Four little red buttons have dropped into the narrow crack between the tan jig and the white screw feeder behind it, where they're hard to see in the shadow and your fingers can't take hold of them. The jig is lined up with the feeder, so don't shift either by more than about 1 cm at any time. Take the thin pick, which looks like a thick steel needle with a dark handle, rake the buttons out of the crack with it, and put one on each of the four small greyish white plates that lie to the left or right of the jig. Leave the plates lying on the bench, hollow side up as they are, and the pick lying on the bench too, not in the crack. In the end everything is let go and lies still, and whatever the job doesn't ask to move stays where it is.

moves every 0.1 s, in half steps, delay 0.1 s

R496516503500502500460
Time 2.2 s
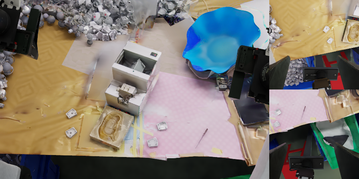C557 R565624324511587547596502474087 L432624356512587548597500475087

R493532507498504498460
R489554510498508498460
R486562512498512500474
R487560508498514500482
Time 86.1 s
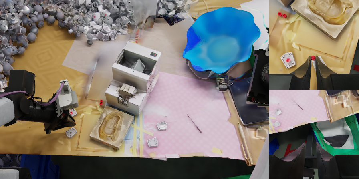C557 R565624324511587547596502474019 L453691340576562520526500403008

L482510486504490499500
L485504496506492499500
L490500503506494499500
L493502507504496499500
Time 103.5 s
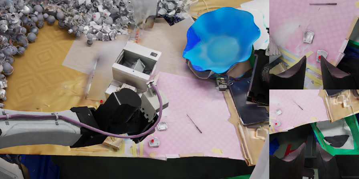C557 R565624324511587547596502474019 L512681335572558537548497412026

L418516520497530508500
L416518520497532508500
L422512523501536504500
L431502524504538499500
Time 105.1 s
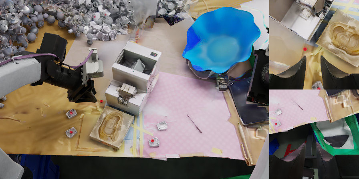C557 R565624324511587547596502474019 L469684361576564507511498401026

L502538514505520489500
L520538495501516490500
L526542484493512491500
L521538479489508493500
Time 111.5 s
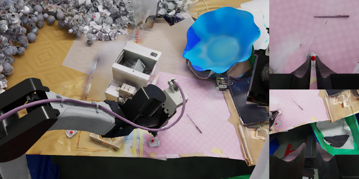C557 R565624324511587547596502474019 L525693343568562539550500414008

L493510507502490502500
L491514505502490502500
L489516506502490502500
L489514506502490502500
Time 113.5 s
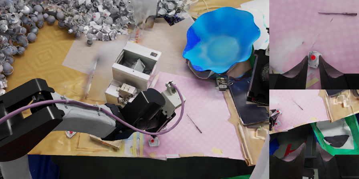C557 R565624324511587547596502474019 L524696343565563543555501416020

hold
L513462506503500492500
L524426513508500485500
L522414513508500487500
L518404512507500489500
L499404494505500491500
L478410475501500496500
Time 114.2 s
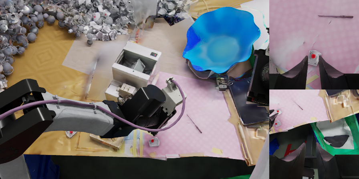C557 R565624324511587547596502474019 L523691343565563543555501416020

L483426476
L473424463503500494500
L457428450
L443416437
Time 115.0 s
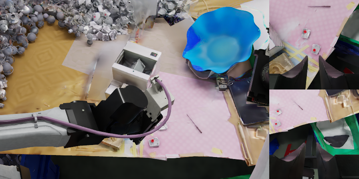C557 R565624324511587547596502474019 L512668327567562541552501414020

L482492490500494502500
L487486494
L490486499
L492488501500494498500
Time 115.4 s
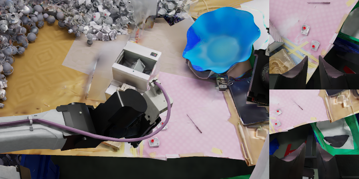C557 R565624324511587547596502474019 L510668326565563541552502415020

L492490501
L494488501
L496486503
L496488503
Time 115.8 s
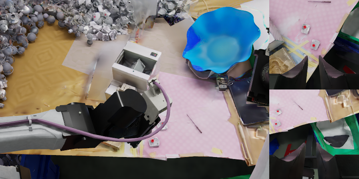C557 R565624324511587547596502474019 L510668325565564542553501415020

L498490502
L500494500
hold
hold
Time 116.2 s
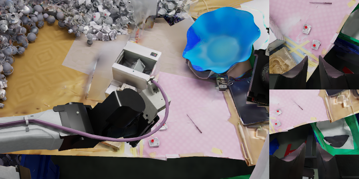C557 R565624324511587547596502474019 L509667326565563543555501416020

hold
hold
hold
hold
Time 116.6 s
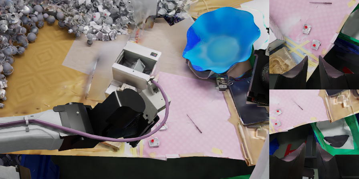C557 R565624324511587547596502474019 L509667326565563543555501416020

hold
hold
hold
hold
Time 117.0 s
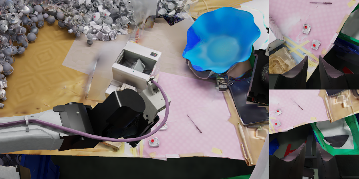C557 R565624324511587547596502474019 L509667326565563543555501416020

hold
hold
hold
hold
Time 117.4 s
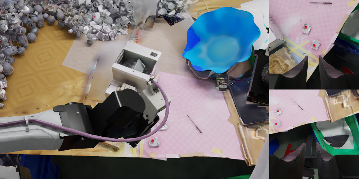C557 R565624324511587547596502474019 L509667326565563543555501416020

done
